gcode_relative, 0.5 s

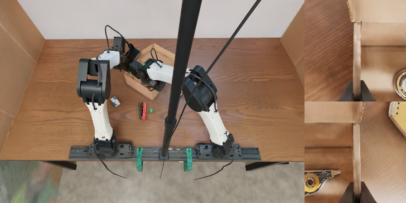R 345 19 85, 41 -33 -85, -60 -80 2, 6. L 456 169 82, 41 -31 -86, -59 -81 1, 6. Camera -182 41 890, 46 2 -89, 1 -100 -2

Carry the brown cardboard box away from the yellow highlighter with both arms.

T1 G91 G1 X1.5 Y1.9 Z48.7 A0.4 B0.0 C-0.1 S0.0
T2 G91 G1 X-0.3 Y0.2 Z48.3 A0.0 B0.1 C-0.3 S0.0
